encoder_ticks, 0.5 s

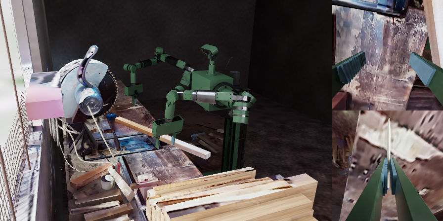R joints 24 24 -24 -97 99 86 -89, 478 -547 29, 0 0 -100, 89 46 0, 5. L joints -41 37 31 -111 -120 73 31, 532 372 99, 4 -24 -97, -99 -17 0, 86. Torso joints 566. Base. Head 0 28. Camera 986 1672 787, -31 -89 -34, -94 33 0
2319,2325,1771,947,3174,3031,1038,5,1586,2474,2406,790,680,2875,2406,86,566,0,0,2048,2048,2368

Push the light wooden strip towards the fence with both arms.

2309,2325,1765,948,3171,3019,1038,36,1586,2474,2406,790,680,2875,2406,86,566,0,0,2048,2048,2367
